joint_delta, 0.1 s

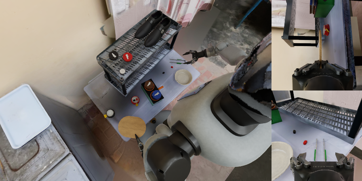R joints -69 42 24 42 23 28 -66, 359 -488 50, 55 60 -58, 74 -68 0, 86. L joints 120 -66 -7 -72 67 11 -70, 110 236 86, 97 -20 -12, -12 1 -99, 6. Camera 88 256 1091, 27 -21 -94, -62 -79 0

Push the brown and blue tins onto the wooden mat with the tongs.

R500500500500500500500499 L501500498497502499492494
